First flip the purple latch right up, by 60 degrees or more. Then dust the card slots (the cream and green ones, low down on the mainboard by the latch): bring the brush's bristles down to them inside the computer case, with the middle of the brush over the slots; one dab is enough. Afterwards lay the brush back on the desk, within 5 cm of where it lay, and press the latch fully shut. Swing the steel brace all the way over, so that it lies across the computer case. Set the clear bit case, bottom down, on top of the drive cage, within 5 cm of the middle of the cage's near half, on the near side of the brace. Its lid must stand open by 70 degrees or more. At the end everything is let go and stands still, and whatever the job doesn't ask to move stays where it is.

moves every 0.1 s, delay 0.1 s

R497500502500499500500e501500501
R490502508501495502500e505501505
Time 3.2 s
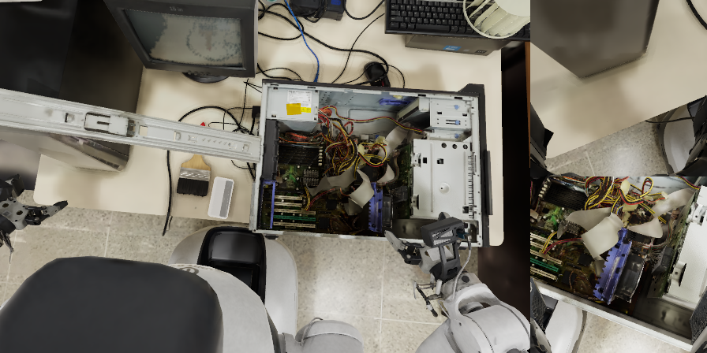C582 R582681251476559577596501529121e560681145 L361708270537558572590498456120e371670153

R479504516501490503500e510502510
R469505521501486504500e515503516
R459505524501482505500e519503520
R452507525500479506500e522502524
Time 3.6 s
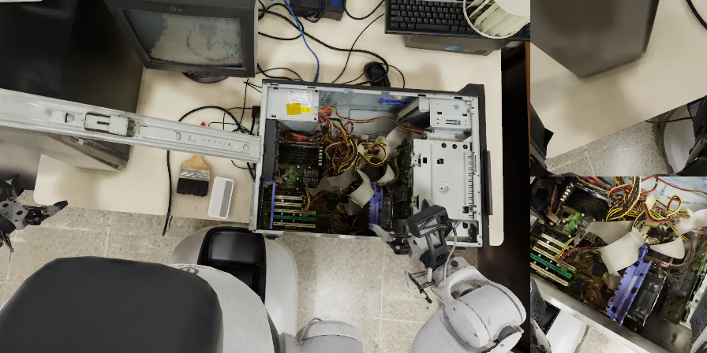C582 R572683258461556573590504544121e564682150 L361708270537558572590498456120e371670153

R447509522499477506500e524500526
R445510517498476505500e524497528
R445512511497476504500e524495529
R447514506496476503500e524492529
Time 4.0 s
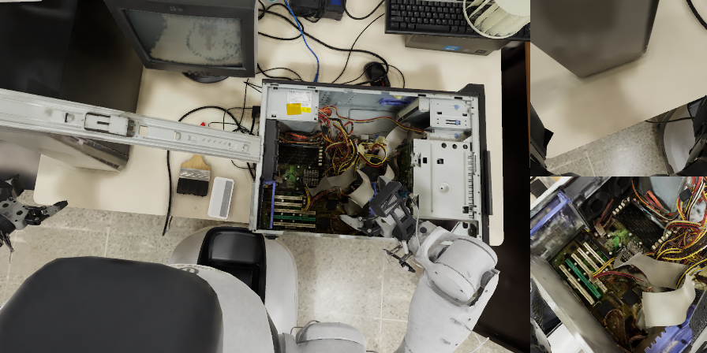C582 R550687265436554555570512571121e574681160 L361708270537558572590498456120e371670153

R452516499495477502500e523490528
R459517494494478501500e521488526
R466518490493481501500e519487524
R473518488493484500500e516486521
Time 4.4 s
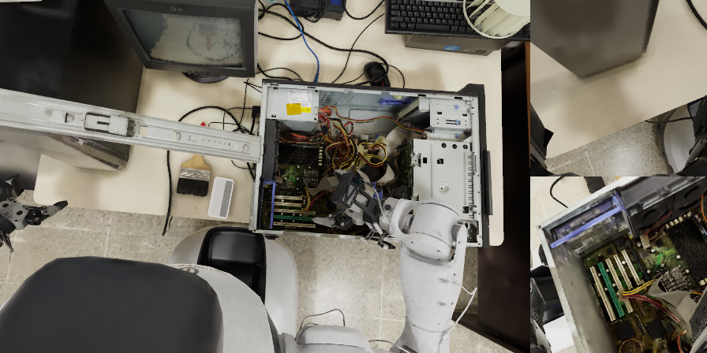C582 R531693264421555527544520588121e582677171 L361708270537558572590498456120e371670153

R480517487493486499500e514487517
R486514487494489499500e511488514
R492511490495493499500e508491509
R496507494497496499500e504495506
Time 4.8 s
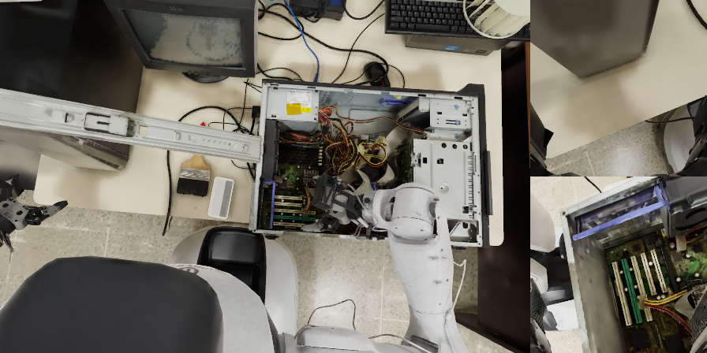C582 R524700259418557507527527592121e588672177 L361708270537558572590498456120e371670153

R499502498e502498503
hold
hold
hold
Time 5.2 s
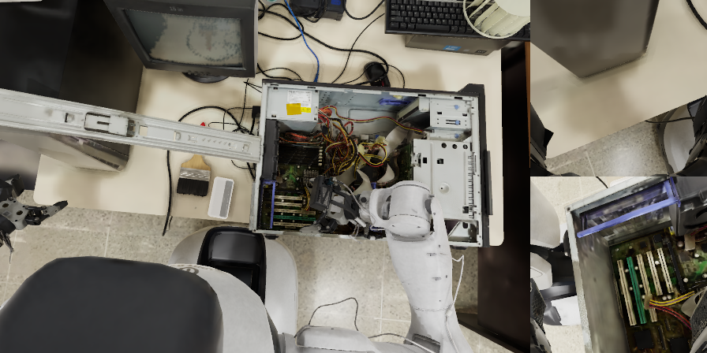C582 R523701258419558504525529592121e589671179 L361708270537558572590498456120e371670153

hold
R500500500481513501460
R500500500462526502460
R501502499457529502460e519459504
R501503499457530502460e518458505
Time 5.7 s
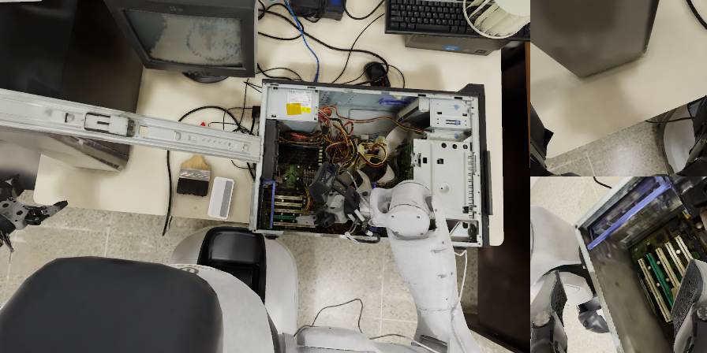C582 R522700258418557504545559567084e591666180 L361708270537558572590498456120e371670153

R502505497456529501460
R501503497456529501463
R496506500476517500479
R491509501495504500492
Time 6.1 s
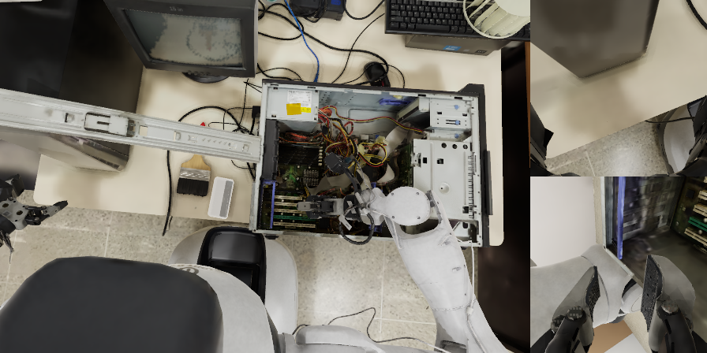C582 R522701258418558504558582500031e596654182 L361708270537558572590498456120e371670153

R488509500e504487510
R488508501e503491511
R489509500
R488509501
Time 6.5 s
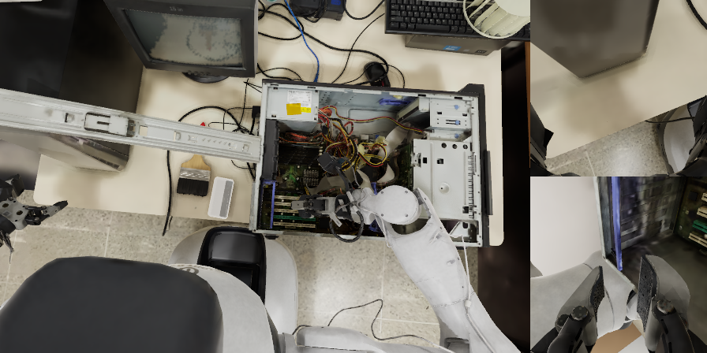C582 R518705259418558504558582497027e597651185 L361708270537558572590498456120e371670153

R487508502
R487507502
R487507502
R487508502
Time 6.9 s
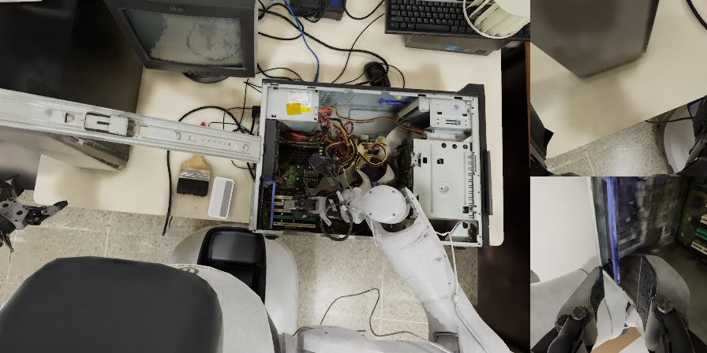C582 R514708259419558504558581497027e595658186 L361708270537558572590498456120e371670153

R487508502
R487508502
R488508502
R488508502
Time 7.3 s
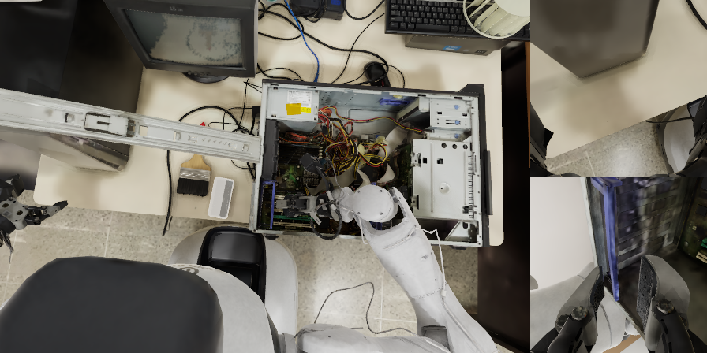C582 R509712260419558504558582497027e593664187 L361708270537558572590498456120e371670153

R488508502
R488509502
R491502502500500498500
R494495501500500495500
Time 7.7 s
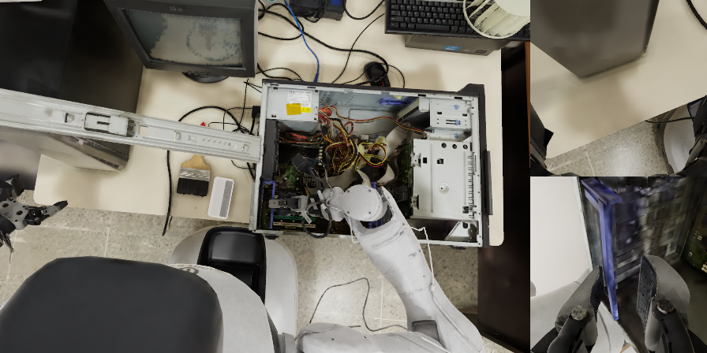C582 R505715260419558504558581497027e591669188 L361708270537558572590498456120e371670153

R494490501501499493500
R493489500500499492500
R490488501500500491500
R488488501501499490500
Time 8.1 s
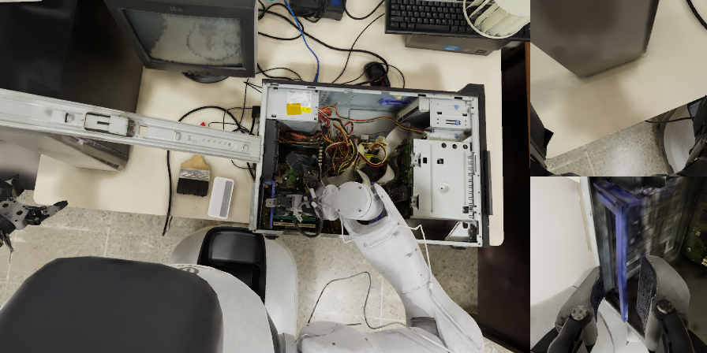C582 R503713261426567503567574496027e591669192 L361708270537558572590498456120e371670153

R486489500501499490500
R487491501500499490500
R487494500500499490500
R486495501501499490500
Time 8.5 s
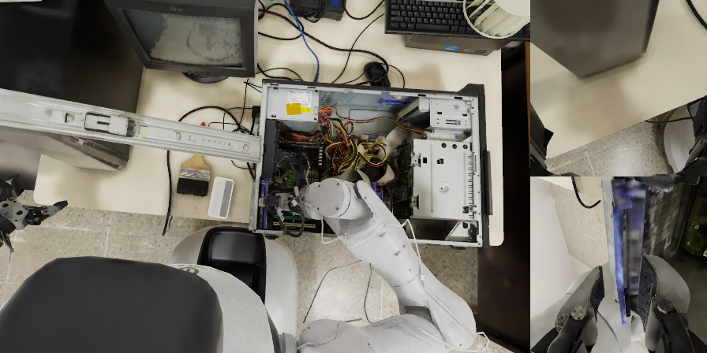C582 R499710261438578502578562495027e588672200 L361708270537558572590498456120e371670153

R486496501501498490500
R486497501501498490500
R498489500501499494500e503485519
R509480499e512477504
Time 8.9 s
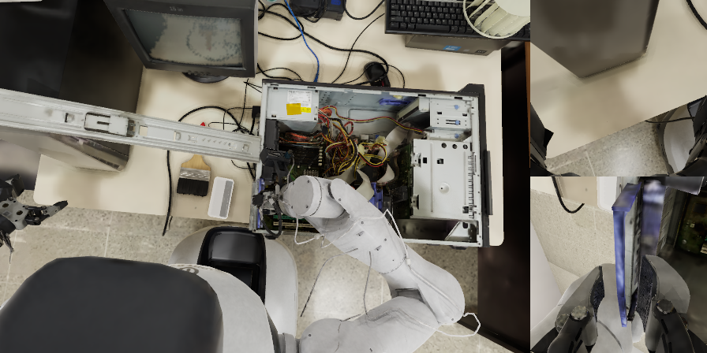C582 R495709260450586502586550496027e586672210 L361708270537558572590498456120e371670153

R517477502
R515476501
R508485502
R503495502e504492500
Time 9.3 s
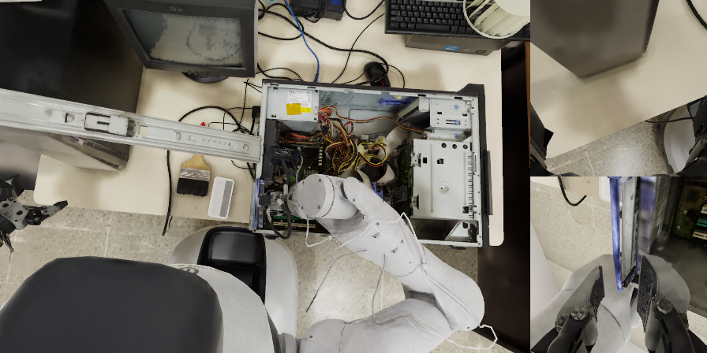C582 R500701260451587502587549496027e590665211 L361708270537558572590498456120e371670153

Re502495500
hold
hold
hold
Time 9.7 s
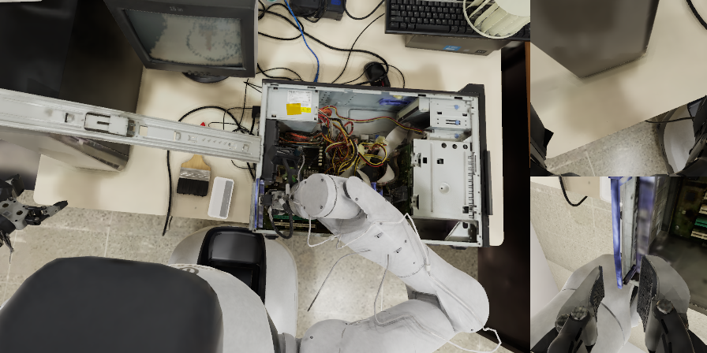C582 R500700261451587502587549496027e590663210 L361708270537558572590498456120e371670153

hold
hold
R502501500e501499498
R511504500498500500500e504494493
R523507500497499500500e509487487
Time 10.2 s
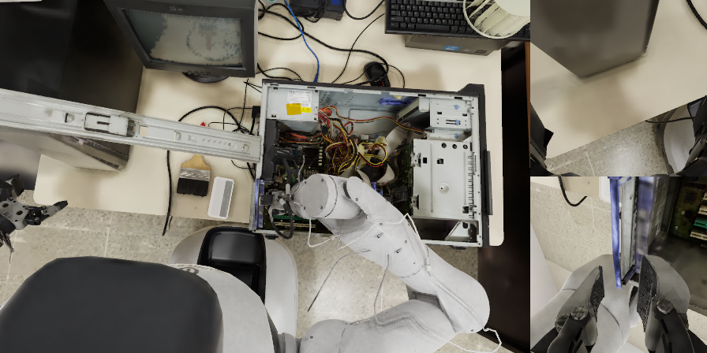C582 R501700260450587502587550497027e591662209 L361708270537558572590498456120e371670153

R535509501496500499500e512481480
R545510499495500499500e513475475
R553508498496500499500e514469471
R560504497496502499500e512464468
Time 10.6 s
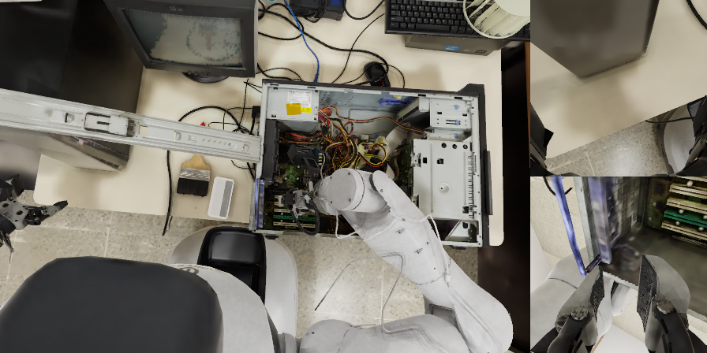C582 R515703260450587496587550497027e595654201 L361708270537558572590498456120e371670153

R564500495497502500500e509461466
R567495493e505459466
R567489492500503500500e501458467
R563483493502504500500e498459469
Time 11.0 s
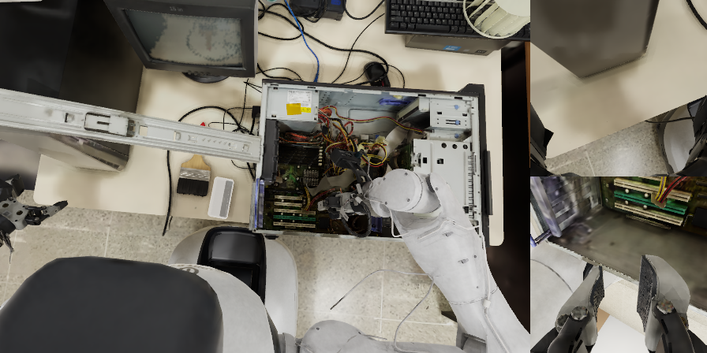C582 R540702257449586494586551496027e599638188 L361708270537558572590498456120e371670153

R559483491503504498500e495460473
R552482490503503498500e493465477
R542482491503502498500e492471482
R532485493503502498500e493478487
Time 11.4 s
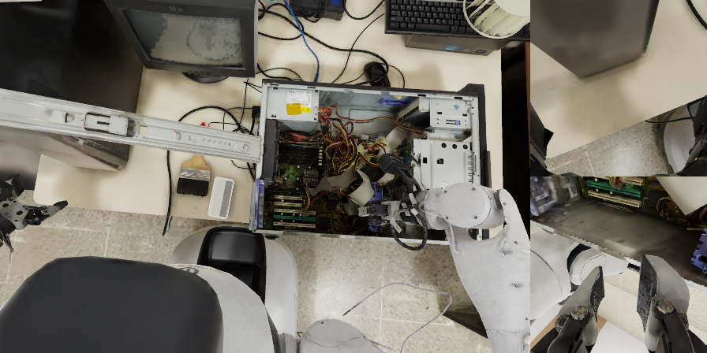C582 R564693253450586500586550496027e597623178 L361708270537558572590498456120e371670153

R519490495e495487492
R508497498e498495497
R502500500
hold
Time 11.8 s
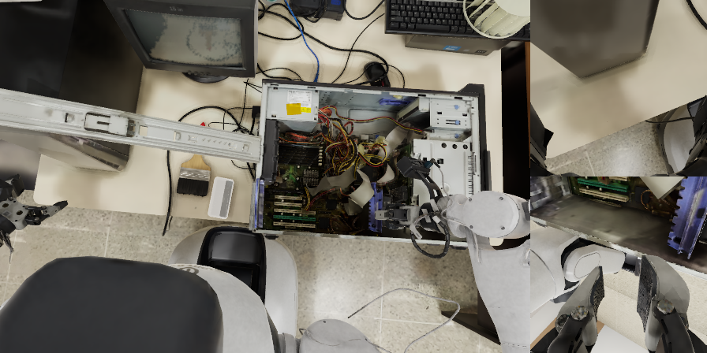C582 R568691252450587502587550496027e595619175 L361708270537558572590498456120e370670153

hold
hold
L500500500500503500460
L500500500500506500460
L500500500500507500460e481484503
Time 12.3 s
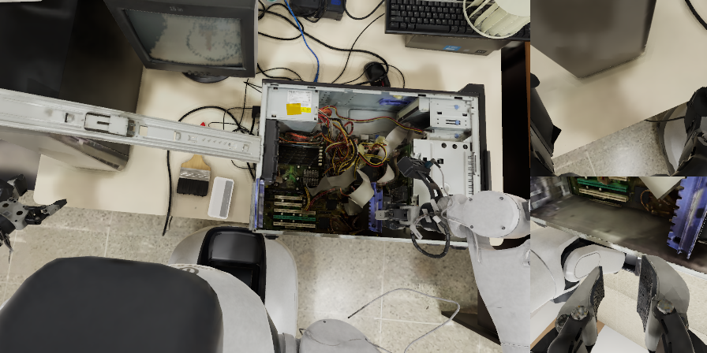C582 R568691252450587502587550496027e595619175 L361708270539559571588498453098e369670153

L500499500500507500460e478480503
L500503498499507501469
L499503499499507500485
L499501500500504500500e487488504
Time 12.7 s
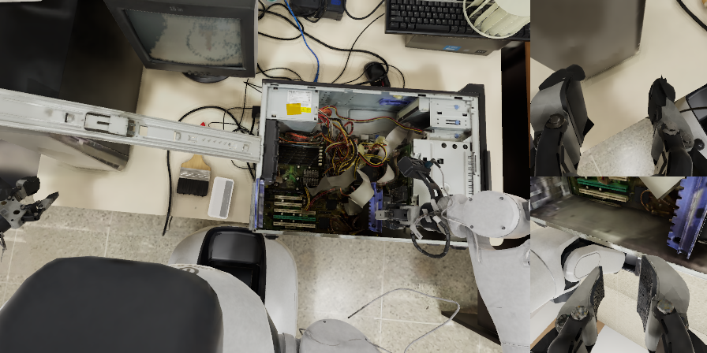C582 R568691252450587502587550496027e595619175 L361708270546558567583498445048e363665155

Le492489500
L500502498
hold
hold
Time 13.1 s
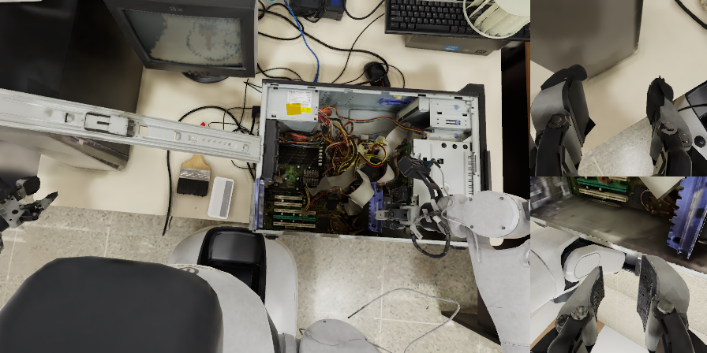C582 R568691252450587502587550496027e595619175 L361708270547558566582499443046e360662156

L504506499499499500500e502501499
L515522497497497499500e510509496
L532539496495494498500e523520494
L550546499494492497500e534529493
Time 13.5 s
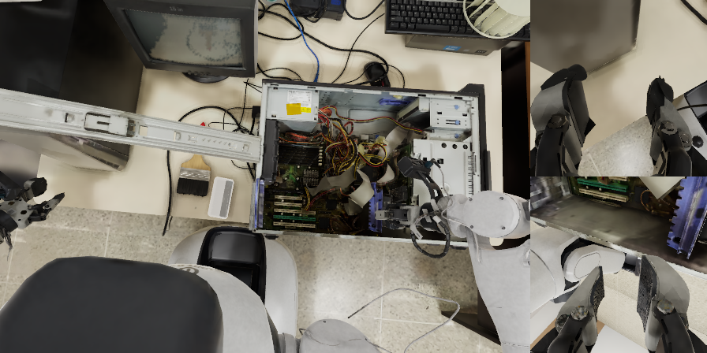C582 R568691252450587502587550496027e595619175 L366717269543561566585496448046e366667155

L568541505495492495500e542533495
L579527512498493494500e547533499
L582510519501493493500e548531502
L575495523503493493500e544525505
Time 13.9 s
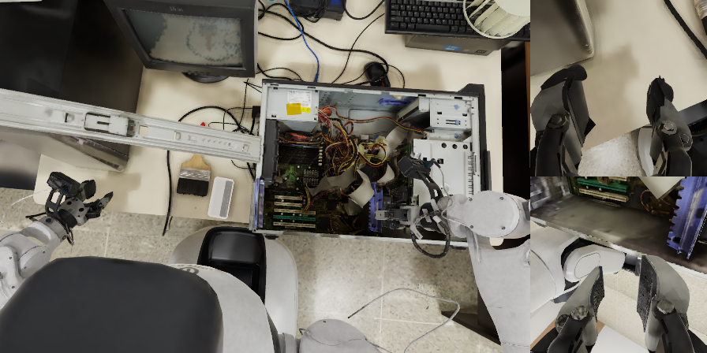C582 R568691252450587502587550496027e595619175 L390730272539563567590490458046e380677153

L560487521504495494500e536519506
L538487514503497495500e523511504
L516493506502499497500e509504501
L503498501
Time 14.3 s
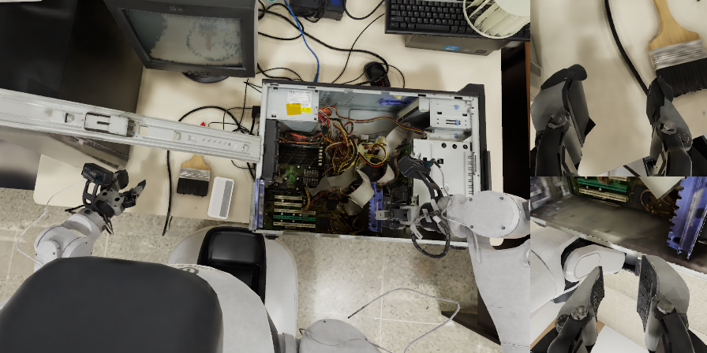C582 R568691252450587502587550496027e595619175 L410726279539558572592485463046e392684155

hold
hold
hold
L501503502499499500500e501502502
L506511511497497499500e502509510
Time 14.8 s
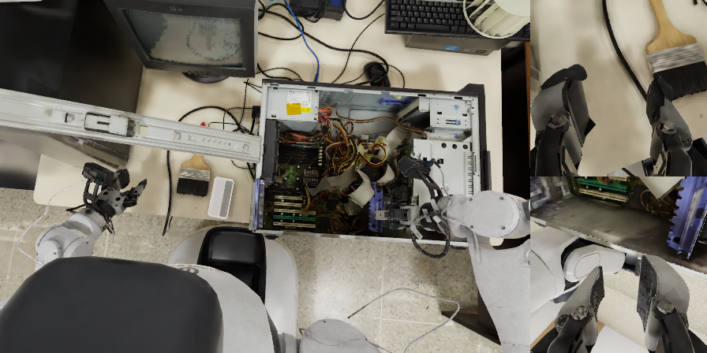C582 R568691252450587502587550496027e595619175 L411726279539557572592484463046e393685156

L515520522495494498500e503518522
L526526531494493497500e505524533
L538529536493494497500e506527542
L547528539492495498500e507527550
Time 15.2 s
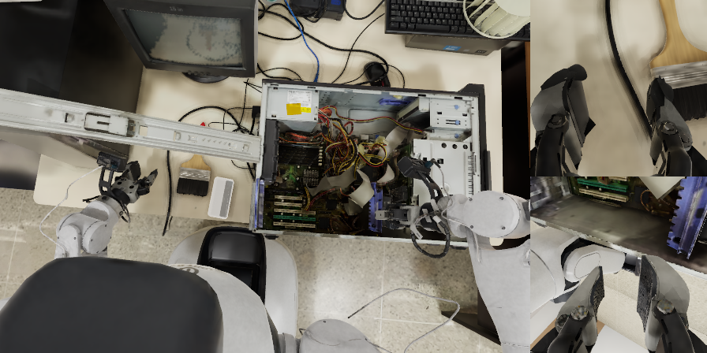C582 R568691252450587502587550496027e595619175 L417735289533562571594480474046e394692166

L553524540491496501500e508524557
L554518538492497504500e508520559
L551511535495498505500e508514558
L543506530496498507500e508508553
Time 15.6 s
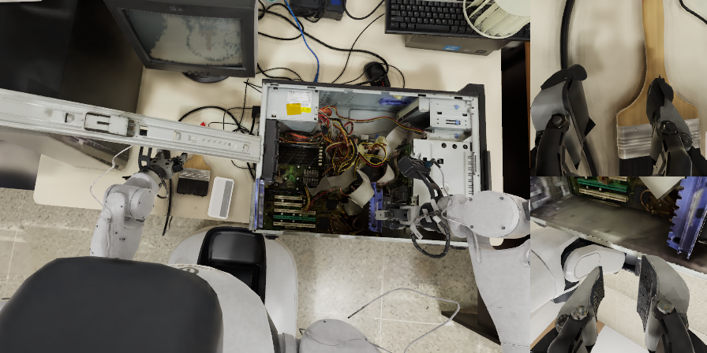C582 R568691252450587502587550496027e595619175 L436746304526572565597480484046e397700187

L533503524498498508500e507504546
L524499519500499506500e505501535
L514499511500500504500e503500522
L505499505e501500510
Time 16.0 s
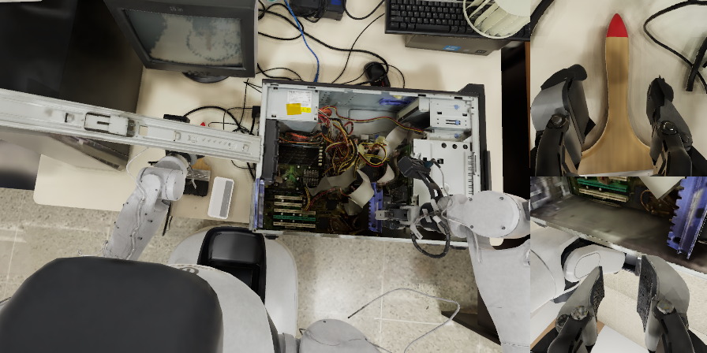C582 R568691252450587502587550496027e595619175 L448747312517576563598488487046e399702203

hold
hold
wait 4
L500502501
L500504503499500500500
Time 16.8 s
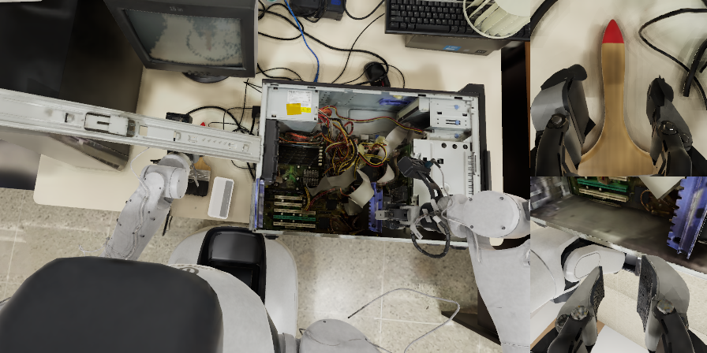C582 R568691252450587502587550496027e595619175 L449747313516576563599490487046e399702205

L500504504
L501503504
L502504503
L502504504499500500500
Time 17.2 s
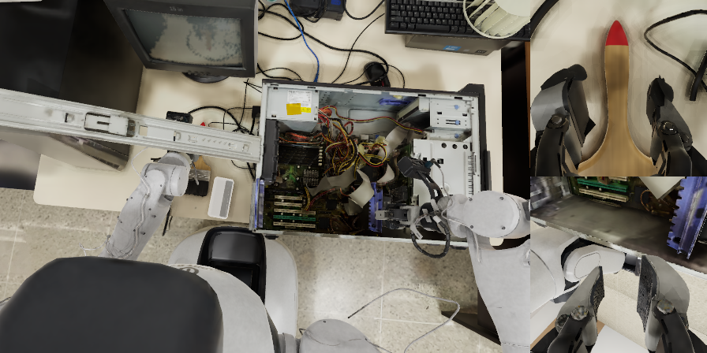C582 R568691252450587502587550496027e595619175 L448749314516576562599490487046e400702207

L502503504
L502502503
L501503503
L501503504499501499500
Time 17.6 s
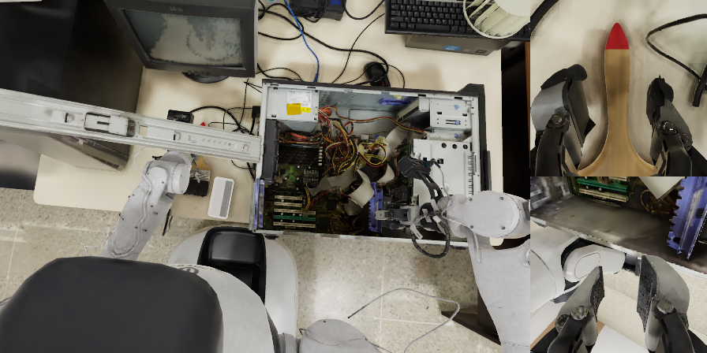C582 R568691252450587502587550496027e595619175 L449750315515577562599491487046e400702208

L502503504
L501503504
L502504503
L501503504
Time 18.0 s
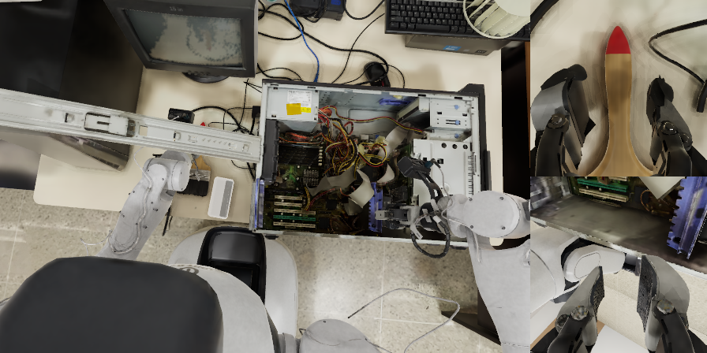C582 R568691252450587502587550496027e595619175 L449752317516578561599490487046e401702209

L502503504499500499500
L502503503
L502503502
L501504501
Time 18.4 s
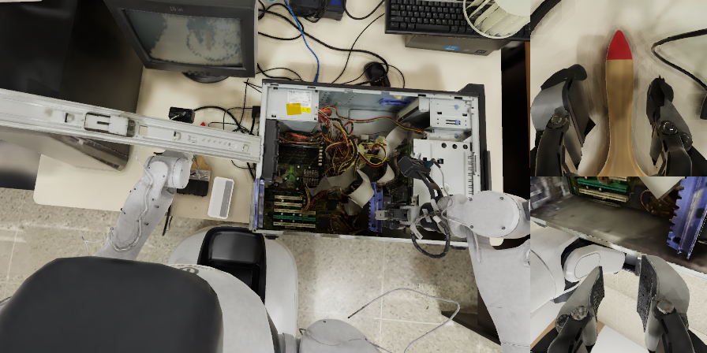C582 R568691252450587502587550496027e595619175 L449754318516578560599490487046e401702210

L501504501
L502504500
L500500500
L500500500
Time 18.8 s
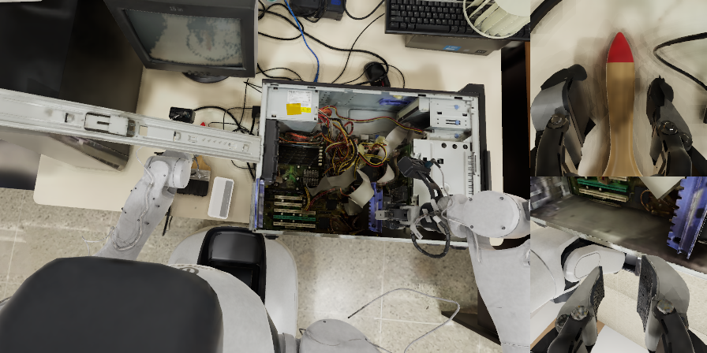C582 R568691252450587502587550496027e595619175 L449754319516578561599490487046e402702211

hold
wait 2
L500500500
L500500500500500500460
L500500500500500500460
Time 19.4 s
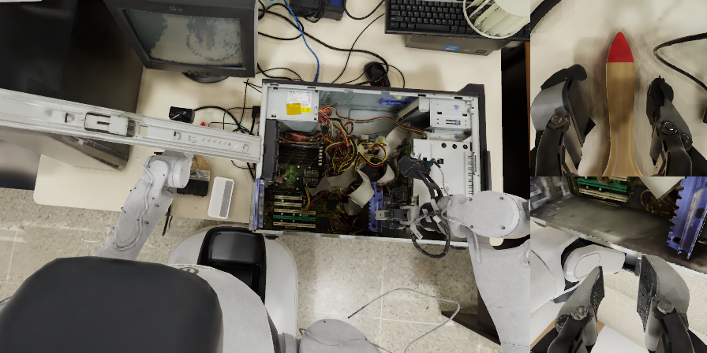C582 R568691252450587502587550496027e595619175 L449754319516578560599489487039e402702211

L501500500500500500468
L501500500501500500476
L500500500501500500476
L500500499500500500476
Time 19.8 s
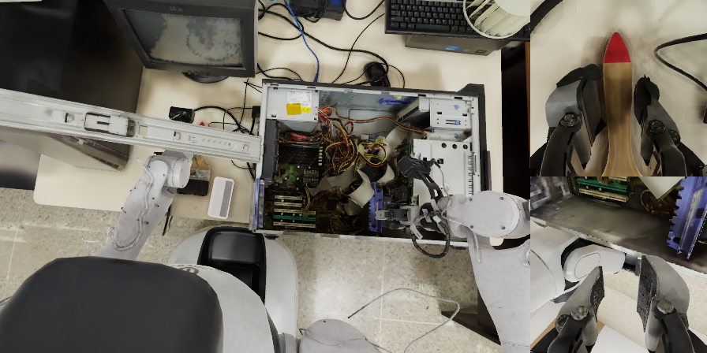C582 R568691252450587502587550496027e595619175 L449754319516578561599489487025e402702211

hold
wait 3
L498499494
L495498487499500501490
L492498479
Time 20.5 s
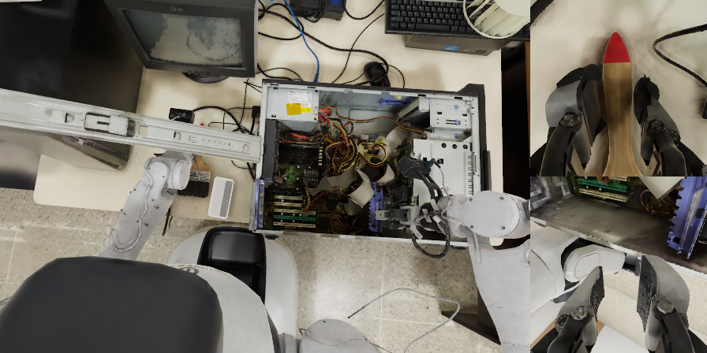C582 R568691252450587502587550496027e595619175 L448754317516578560599490487025e401702209

L491498478
L494500484
L494499487
L494498487
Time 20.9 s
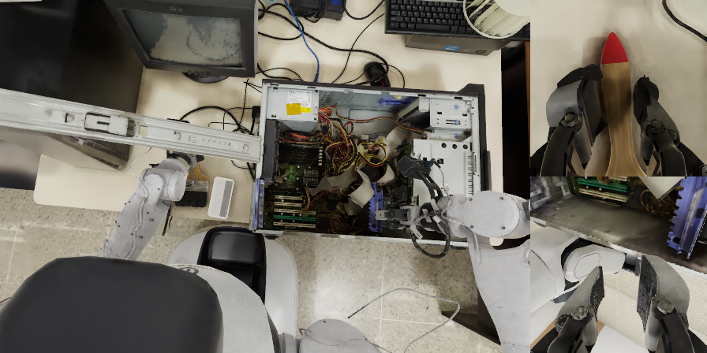C582 R568691252450587502587550496027e595619175 L446754309516579560599490487024e398702202

L494499488
L495499491
L497499496
L497499497
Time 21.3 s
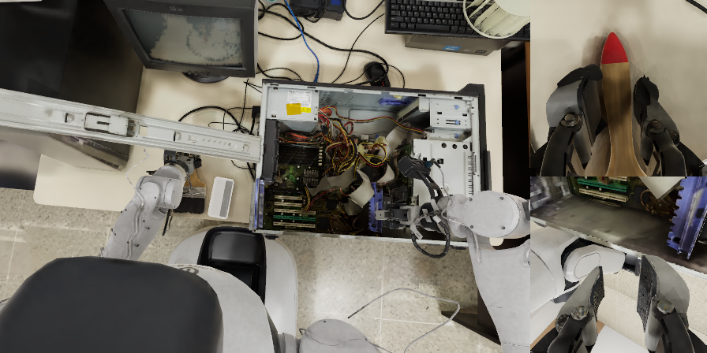C582 R568691252450587502587550496027e595619175 L444754304516579559599490487024e396702198

L497499497
L497499496
L497499497
L498499499501500500522
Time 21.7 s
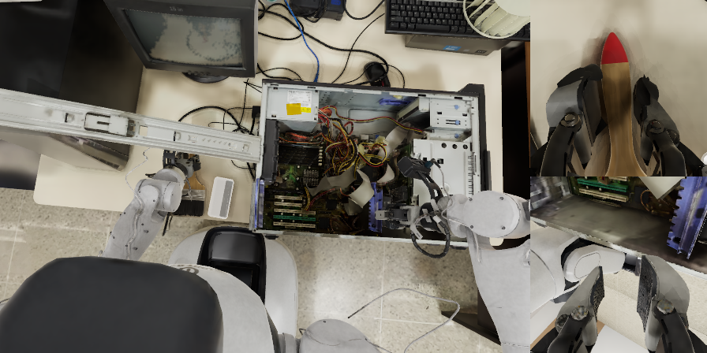C582 R568691252450587502587550496027e595619175 L444755302516579559599490487024e395702196

L498499501501500500522
L499499501501500500518
L499499502
L499499501
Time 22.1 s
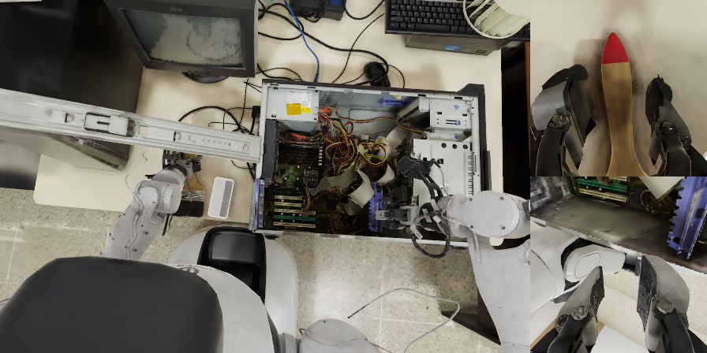C582 R568691252450587502587550496027e595619175 L443755302516578560599490487045e394701196

L499499501
L499499501
L499498501493501501500
L500497500485502501500
L500494503483502501500
L500494504484501501500
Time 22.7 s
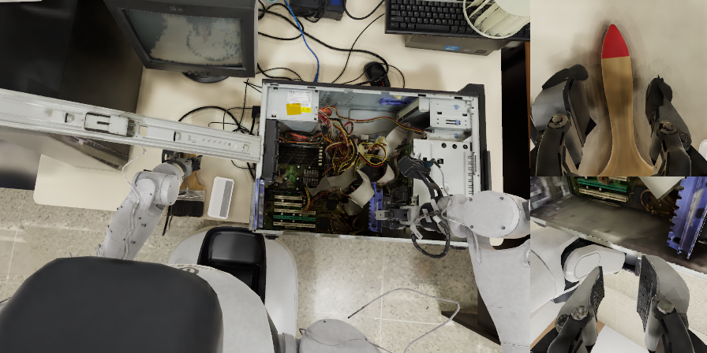C582 R568691252450587502587550496027e595619175 L443754301516587547598489486045e395702201

L501496504491501500500
L501497504
hold
hold
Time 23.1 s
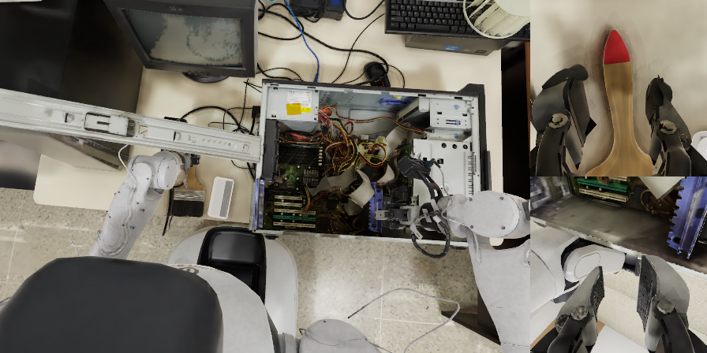C582 R568691252450587502587550496027e595619175 L443753302516591538598488486045e396701209

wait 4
L500501499500498500500
L499501498500496500500
L500503498
L500504499
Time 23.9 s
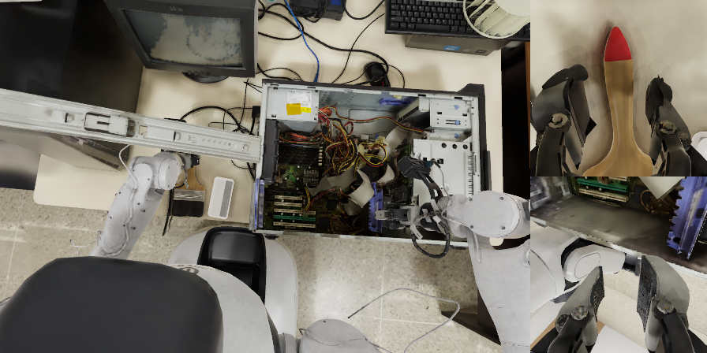C582 R568691252450587502587550496027e595619175 L443754301515592537599488489045e396702209

L500505500
L500506500
L500505500e494499502
L500505499e493499502
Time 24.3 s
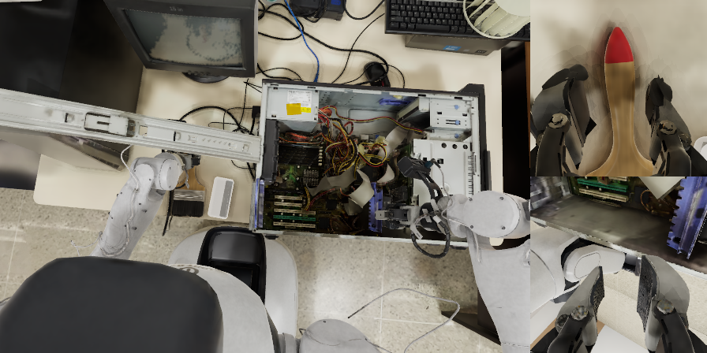C582 R568691252450587502587550496027e595619175 L443755301515591538599488489045e397702208

L498505500
L499506500
L500500500
L500500500500500500500
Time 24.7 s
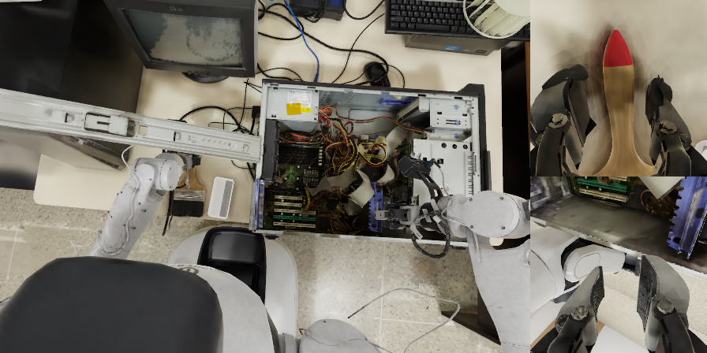C582 R568691252450587502587550496027e595619175 L443756302516591538599488489045e395701209

hold
hold
hold
hold
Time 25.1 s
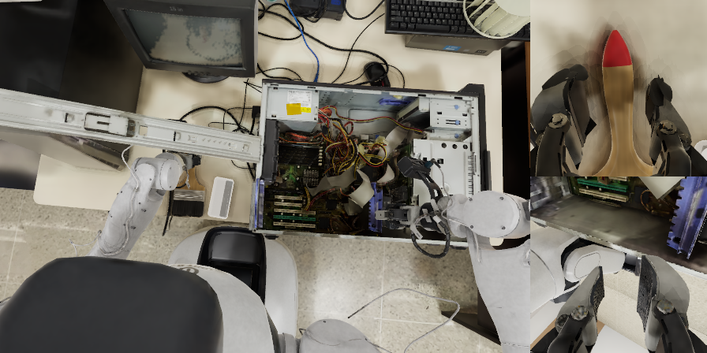C582 R568691252450587502587550496027e595619175 L443756302516591538599488489045e395701209

L499500500500500500460
L499500500500500500460
L500500500500500500470
L500500500500500500477
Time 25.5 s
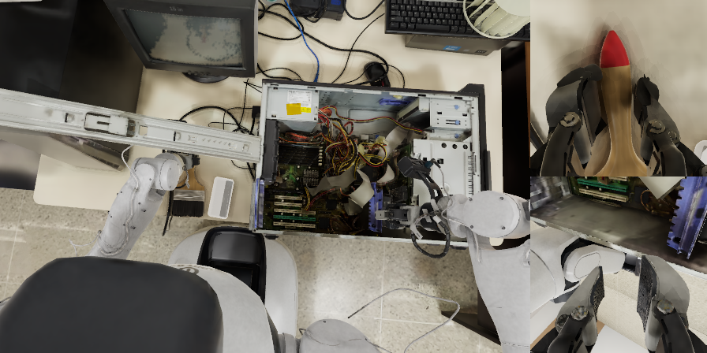C582 R568691252450587502587550496027e595619175 L443756302516591538599488489025e395701209

L500500500500500500477
L500500500500500500477
L500494498
L500488496
L498481488
L497477479
